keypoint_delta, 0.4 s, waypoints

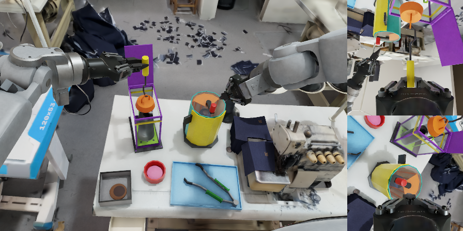R 202 607 574, -32 84 44, -49 -54 68, 0. L -47 482 570, 78 30 55, -57 0 82, 18. Camera 854, 6 78 63, 100 -8 0

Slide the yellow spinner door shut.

R501523499501500501501500501 L500500500510498486489498515
